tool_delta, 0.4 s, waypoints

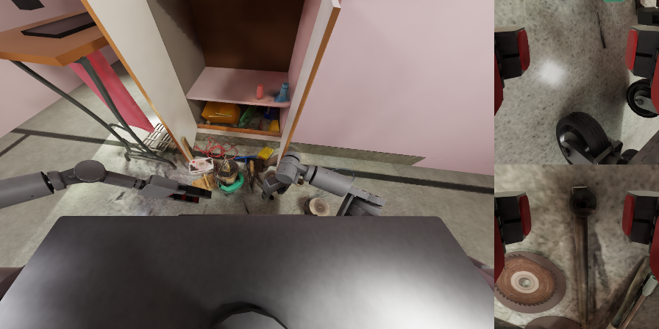R 168 881 322, -1 100 4, -92 1 -40, 106. L -258 762 262, 68 73 5, 73 -68 -6, 106. Base. Camera 931, 0 84 54, 100 0 0

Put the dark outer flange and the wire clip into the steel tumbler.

R501498504500500500499 L500500500 B500500500
